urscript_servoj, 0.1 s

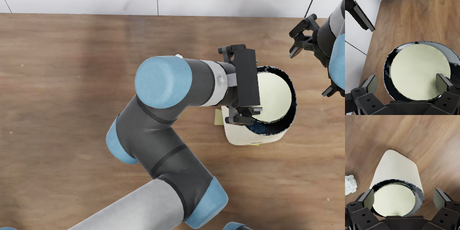R joints -211 -108 112 -90 -82 28, 380 -283 274, 2 16 -99, -87 -49 -9, 85. L joints -239 -93 119 -160 -97 37, 387 -187 229, 25 -65 -72, -94 2 -34, 85. Camera -5 18 1087, 38 -5 -92, -12 -99 0
servoj([-3.6874, -1.8900, 1.9553, -1.5689, -1.4249, 0.4971]) # right
rq_move(0) # right
servoj([-4.1654, -1.6153, 2.0705, -2.7867, -1.6974, 0.6461]) # left
rq_move(0) # left

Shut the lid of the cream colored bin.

servoj([-3.7029, -1.8785, 1.9780, -1.5913, -1.4057, 0.5148]) # right
servoj([-4.1602, -1.6075, 2.0751, -2.7992, -1.6998, 0.6492]) # left
